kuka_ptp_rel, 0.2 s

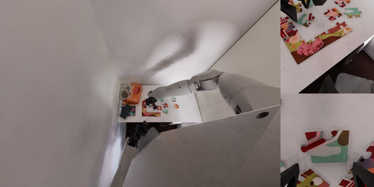R joints -31 -49 85 78 62 23 41, 386 -295 27, -1 -1 -100, 24 97 -1, 67. L joints -12 28 -50 -98 -7 15 23, 238 -92 136, 20 -75 -63, -97 -25 -1, 0. Torso joints -36. Base. Head -38 65. Camera 183 7 983, 34 -27 -90, -62 -79 0

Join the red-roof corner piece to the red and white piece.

R: PTP_REL {A1 -0.32, A2 0.44, A3 1.04, A4 -0.69, A5 2.29, A6 1.38, A7 -1.52}
R: GRIP(67.4)
